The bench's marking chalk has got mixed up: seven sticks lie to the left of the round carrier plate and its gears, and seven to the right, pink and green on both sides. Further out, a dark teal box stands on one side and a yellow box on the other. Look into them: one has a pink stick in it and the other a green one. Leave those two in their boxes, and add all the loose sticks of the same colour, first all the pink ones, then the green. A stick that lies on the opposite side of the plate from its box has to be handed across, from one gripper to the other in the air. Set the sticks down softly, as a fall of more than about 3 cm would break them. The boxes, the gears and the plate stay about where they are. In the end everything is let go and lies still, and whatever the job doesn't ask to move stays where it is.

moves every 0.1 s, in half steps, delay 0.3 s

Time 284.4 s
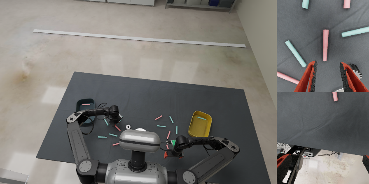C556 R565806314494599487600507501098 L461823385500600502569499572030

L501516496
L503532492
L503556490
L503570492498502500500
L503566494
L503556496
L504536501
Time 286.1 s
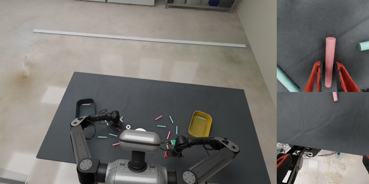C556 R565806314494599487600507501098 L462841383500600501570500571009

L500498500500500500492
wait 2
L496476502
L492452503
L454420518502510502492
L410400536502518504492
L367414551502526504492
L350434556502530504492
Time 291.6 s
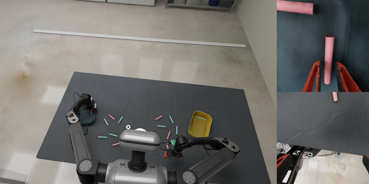C556 R565806314494599487600507501098 L401839424499600506599500512018

L500416498500498500500
L496376499500494502500
L536386485500476502500
L579416468498460500500
L617458455496454499500
L625482452494448499500
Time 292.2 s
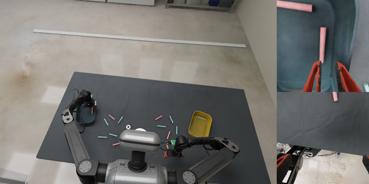C556 R565806314494599487600507501098 L405820424499600507598499522018

L627500453494446501500
L631510455496448501500
L612534461496462501500
L588556464496474501500
L549560476496484501500
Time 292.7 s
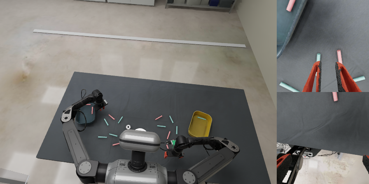C556 R565806314494599487600507501098 L439817413500600503572497570018

L523548487
L506522499
L498508502
hold
hold
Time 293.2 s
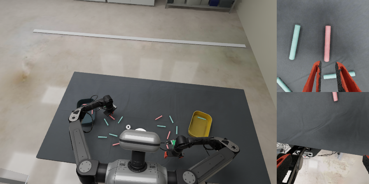C556 R565806314494599487600507501098 L448827408500600501565499576018

hold
hold
L498518502500500500512
L496538502500500500512
L498558498500502500506
L501564496
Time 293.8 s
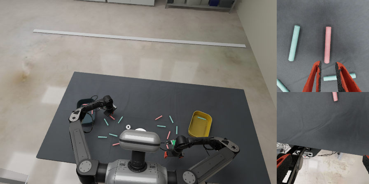C556 R565806314494599487600507501098 L447829409500600502564499576026

L501548496
L501532496
L500514500
L500506500
hold
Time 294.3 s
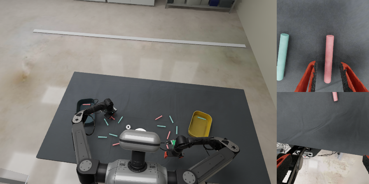C556 R565806314494599487600507501098 L447840409500600502565499576030

hold
L500500498498500502470
L500500498498500502470
L500500498500500500484
L498500498500500500492
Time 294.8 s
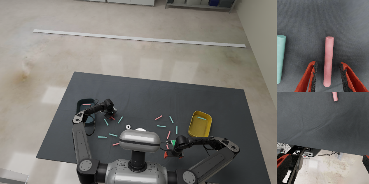C556 R565806314494599487600507501098 L447840409500600502565499576017

L496500499498500502492
L496500499498500500492
hold
hold
L500476500
L498454500
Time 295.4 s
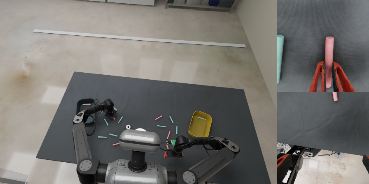C556 R565806314494599487600507501098 L448840409500600502565499576009

L473416508502514502492
L446382521504526503492
L399396533506538503492
L370426541506546503492
L348462542505546505492
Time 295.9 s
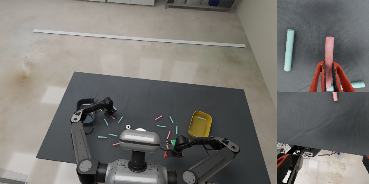C556 R565806314494599487600507501098 L443825410500600501577499564009

L346484538505548505492
L352502539504544503492
L356516541506540501492
L383546533506526501492
L412572523502512500492
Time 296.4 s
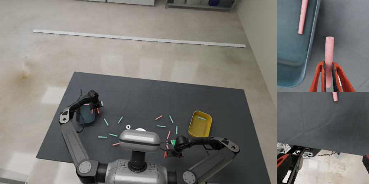C556 R565806314494599487600507501098 L408819419497600505598502521009

L459586509
L499580508
L519558508
L515540504
L507518505
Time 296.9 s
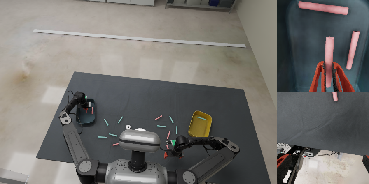C556 R565806314494599487600507501098 L391833423497600507599502512009

L505506505
L505500507
L505500507
L505500507
L504500503
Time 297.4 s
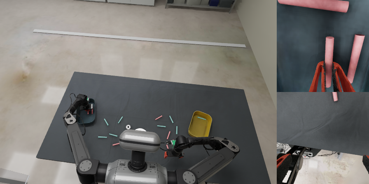C556 R565806314494599487600507501098 L393838423497600506599502512009

hold
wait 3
L498500500502500500514
L500500500502500500511
L496500499500498500508
L494500499
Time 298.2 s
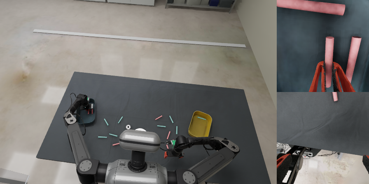C556 R565806314494599487600507501098 L394838424498600508599501511011

hold
hold
L502478500
L500454498
L510418483498504502500
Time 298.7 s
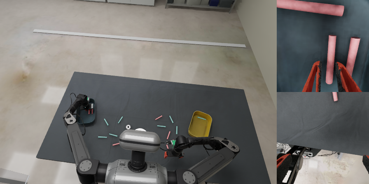C556 R565806314494599487600507501098 L394838424499600508599501512019

L517386472500508502500
L545404440500524502500
L561436411500536502500
L579472393496550501500
L582488389496556502500
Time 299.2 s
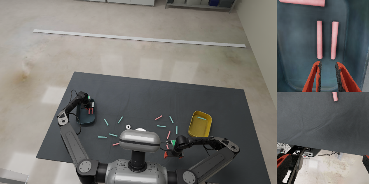C556 R565806314494599487600507501098 L401821418499600508600501504019

L585496390496562502500
L588502388494566503500
L586502388494566503500
L589500390496568502500
L589502392496568502500
